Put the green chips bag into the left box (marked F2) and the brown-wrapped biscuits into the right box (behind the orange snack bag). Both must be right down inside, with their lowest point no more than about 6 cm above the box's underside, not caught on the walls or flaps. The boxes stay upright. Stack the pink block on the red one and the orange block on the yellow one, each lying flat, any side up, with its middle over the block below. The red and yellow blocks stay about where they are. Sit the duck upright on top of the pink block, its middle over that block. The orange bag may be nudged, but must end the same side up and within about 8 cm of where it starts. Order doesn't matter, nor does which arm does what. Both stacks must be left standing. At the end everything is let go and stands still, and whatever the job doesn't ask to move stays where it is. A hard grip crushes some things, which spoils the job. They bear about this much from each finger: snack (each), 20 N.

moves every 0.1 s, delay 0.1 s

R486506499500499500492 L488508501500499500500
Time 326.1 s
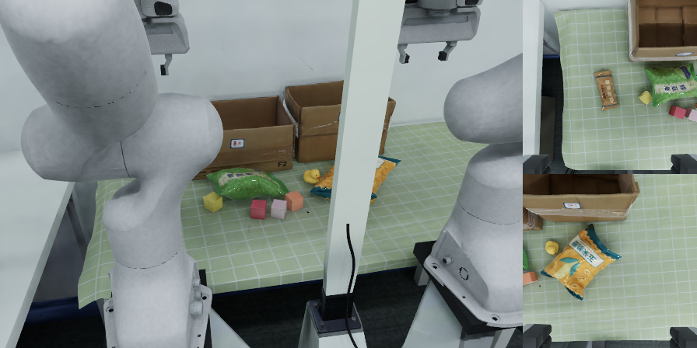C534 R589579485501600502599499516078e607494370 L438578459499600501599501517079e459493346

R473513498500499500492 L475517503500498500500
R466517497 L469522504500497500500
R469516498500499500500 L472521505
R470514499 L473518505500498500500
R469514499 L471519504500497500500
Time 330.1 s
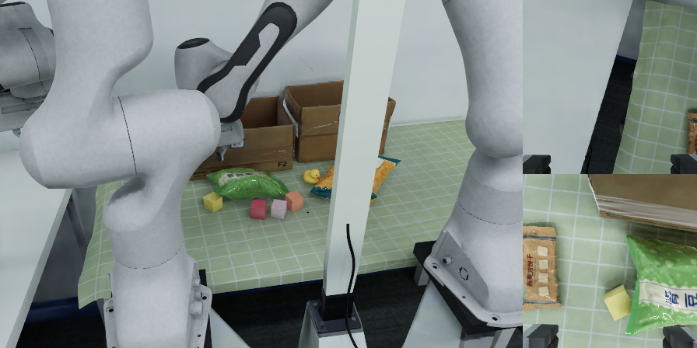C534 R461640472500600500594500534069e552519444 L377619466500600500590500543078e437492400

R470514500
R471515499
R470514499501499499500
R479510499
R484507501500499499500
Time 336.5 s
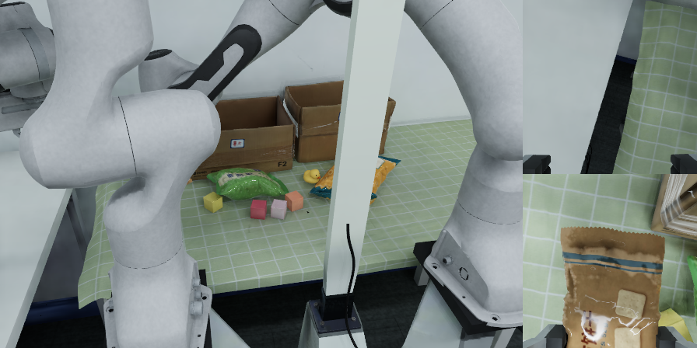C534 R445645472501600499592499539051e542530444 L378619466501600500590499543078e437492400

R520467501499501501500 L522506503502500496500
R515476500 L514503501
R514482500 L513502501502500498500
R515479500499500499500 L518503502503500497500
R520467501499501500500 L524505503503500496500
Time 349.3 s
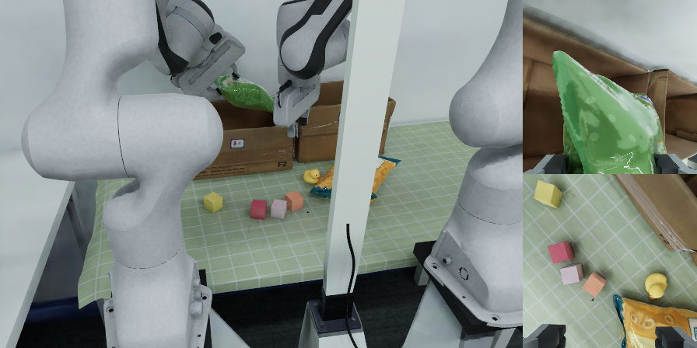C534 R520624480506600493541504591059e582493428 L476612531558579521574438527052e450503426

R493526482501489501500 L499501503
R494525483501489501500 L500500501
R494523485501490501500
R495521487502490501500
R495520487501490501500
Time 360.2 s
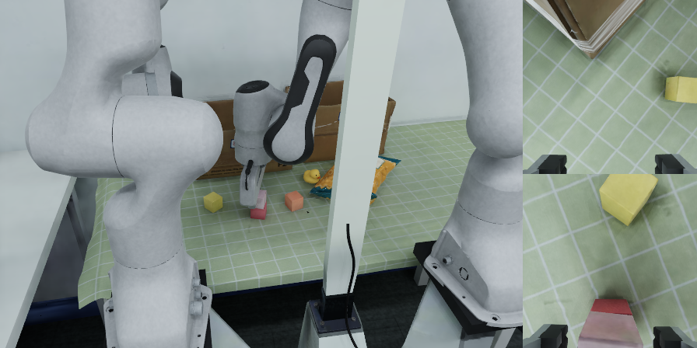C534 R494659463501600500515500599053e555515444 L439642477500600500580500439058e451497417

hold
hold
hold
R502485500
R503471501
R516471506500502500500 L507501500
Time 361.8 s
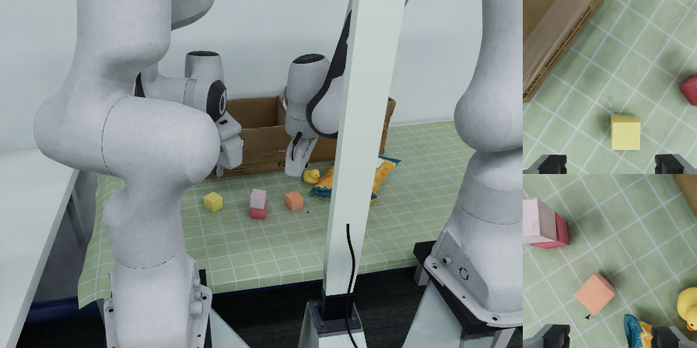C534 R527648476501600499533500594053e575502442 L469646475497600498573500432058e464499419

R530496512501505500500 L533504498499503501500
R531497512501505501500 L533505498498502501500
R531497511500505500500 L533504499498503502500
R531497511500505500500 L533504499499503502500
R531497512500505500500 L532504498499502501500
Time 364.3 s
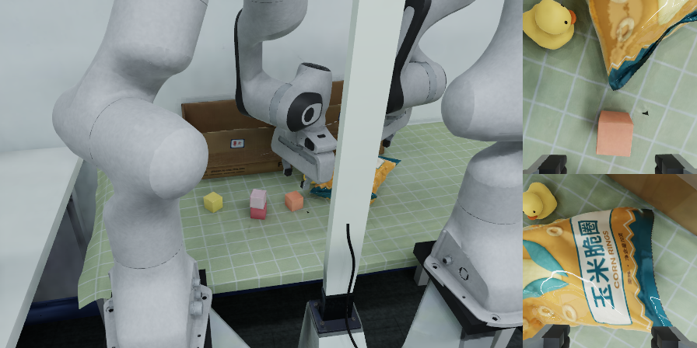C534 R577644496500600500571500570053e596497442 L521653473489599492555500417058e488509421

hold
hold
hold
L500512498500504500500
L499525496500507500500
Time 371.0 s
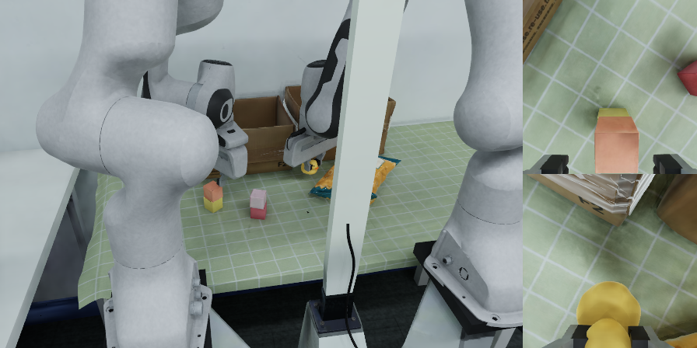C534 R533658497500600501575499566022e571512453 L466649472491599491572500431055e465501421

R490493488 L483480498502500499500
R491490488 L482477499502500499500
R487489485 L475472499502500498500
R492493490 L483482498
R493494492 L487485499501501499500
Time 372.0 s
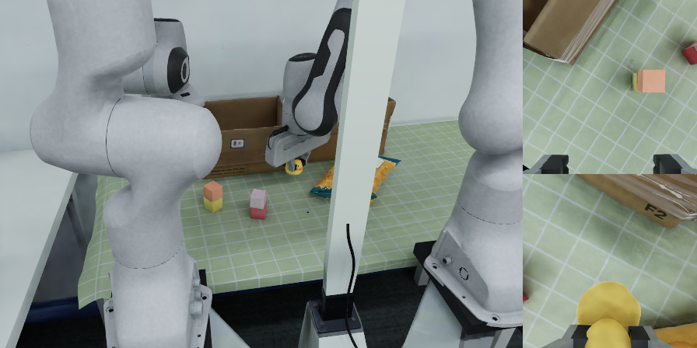C534 R522650485500600500575499566022e569505443 L446628472497600497572500431055e451489397

R489492487 L476473500502500497500
R488490486 L482479497501501498500
R489490487 L492489499501501499500
R489491487 L498497499
R490492487 L499498499
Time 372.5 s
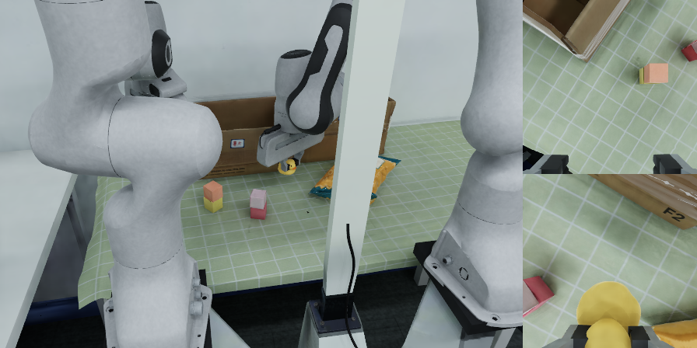C534 R516646479500600500575500566022e568503440 L438619472499600499572500430055e449488389

R491493489
R492493490
R493494491
R494495492
R497496495
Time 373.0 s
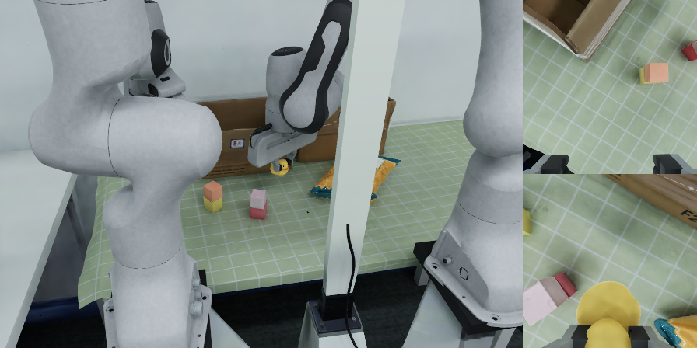C534 R512643474500600500575499566022e568502436 L438619472499600500572500430055e449488388

R497497495
R496496495
R496496495
R496496495
R497497495
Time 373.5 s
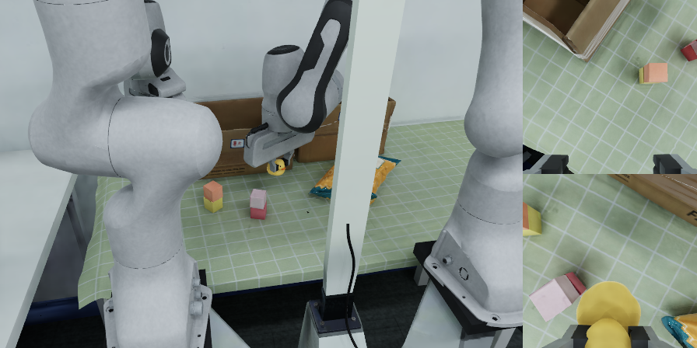C534 R510642472500600500575500566022e568501435 L438619472500600500572500430055e449488388

R497498496
R499498498
hold
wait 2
R490503491
R480507481
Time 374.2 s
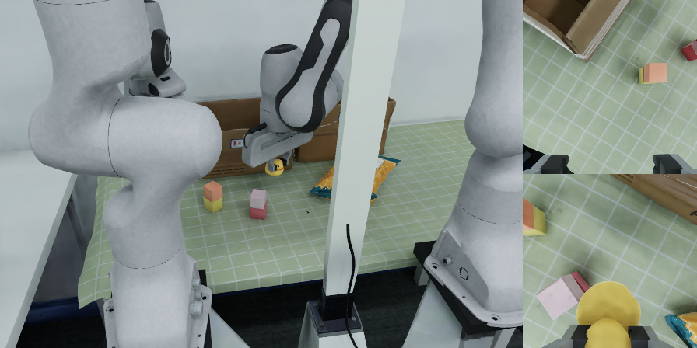C534 R508641470500600500575500566022e567501434 L438619472499600500572500430055e449488388

R473511476
R475512479
R486513491
R494516497
R499514501
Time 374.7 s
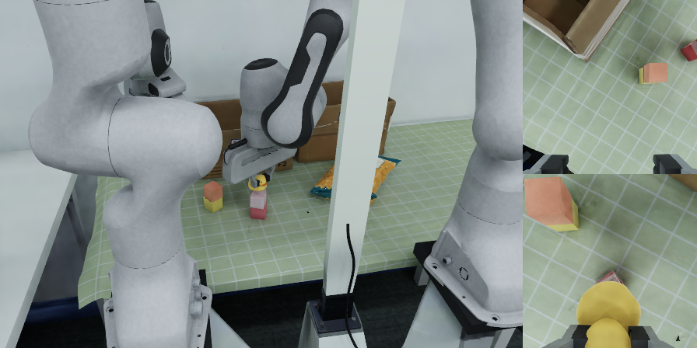C534 R498647461501600500575500566022e560504433 L438619472499600500572500430055e449488388

R499510501
R498503500500500500528
R499501501500500500528
R500501501500500500516
hold
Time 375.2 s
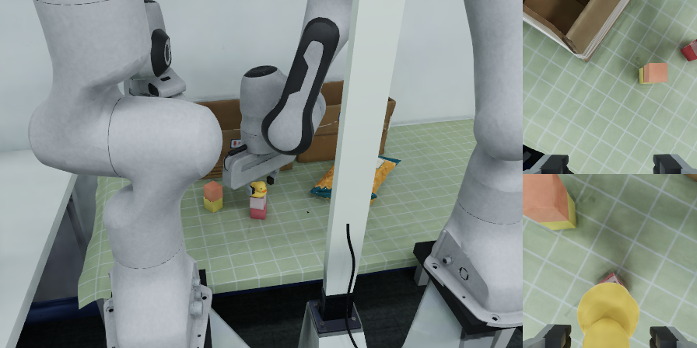C534 R498650461500600500575500566052e558507434 L438619472499600500572500430055e449488388

hold
hold
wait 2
R500488500
R500477500
R501466499
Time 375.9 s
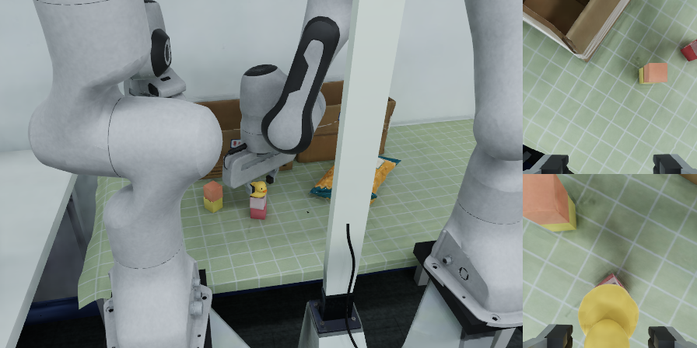C534 R498646461500600500575500566050e560505433 L438619472499600500572500430055e449488388

R502466498
R501470498
R501472498
R501484498
R502495498
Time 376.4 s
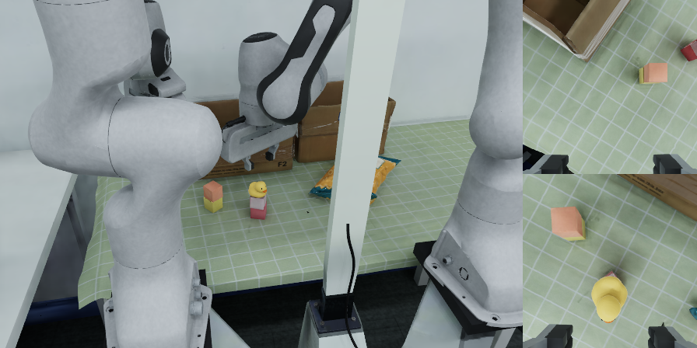C534 R498632461500600500575500566050e569498427 L438619472499600500572500430055e449488388

R502502499
hold
hold
hold
hold
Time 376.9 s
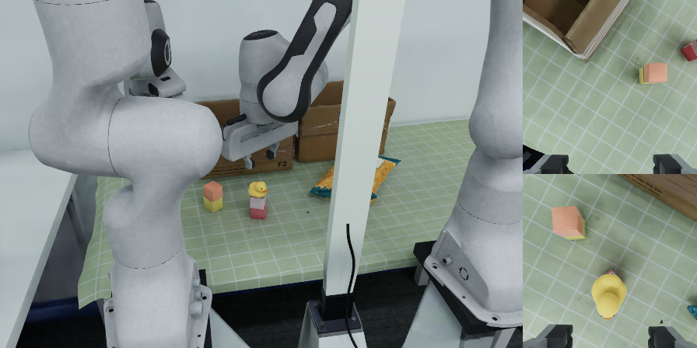C534 R498631461500600500575500566050e570497426 L438619472499600500572500430055e449488388

hold
hold
hold
hold
hold
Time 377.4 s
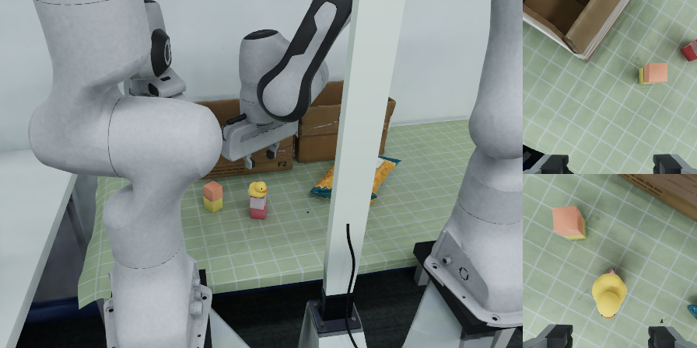C534 R498631461500600500575500566050e570497426 L438619472499600500572500430055e449488388

hold
hold
hold
hold
hold
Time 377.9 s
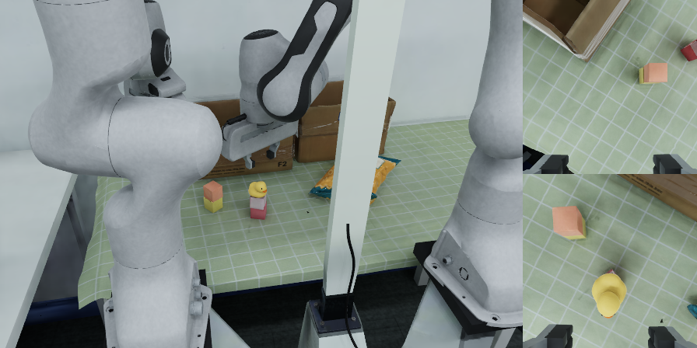C534 R498631461500600500575500566050e570497426 L438619472499600500572500430055e449488388

done
